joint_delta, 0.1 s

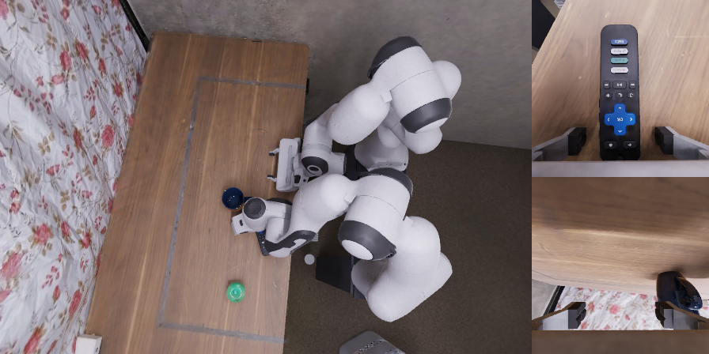R joints 42 10 -17 -158 -149 129 34, 414 -126 104, 89 -4 -46, -1 99 -10, 78. L joints -50 31 25 -138 -28 160 -69, 442 99 17, -3 8 -100, 92 38 0, 76. Camera 402 221 1252, 2 -25 -97, -100 -9 0

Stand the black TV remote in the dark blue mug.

R500500500500500500501500 L500500500500500500500494
